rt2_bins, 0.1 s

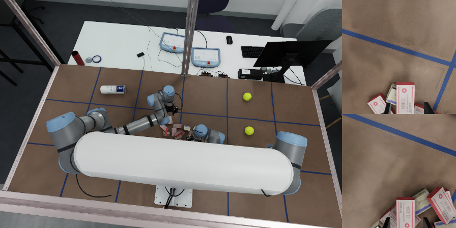R 346 -117 91, 14 6 -99, -35 94 1, 55. L 524 86 92, -15 -3 -99, 28 -96 -1, 55. Camera -162 29 1573, 43 3 -90, 9 -100 1

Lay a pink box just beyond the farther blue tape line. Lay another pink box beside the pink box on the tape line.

0 129 129 121 130 127 128 93 127 128 121 128 128 128 91
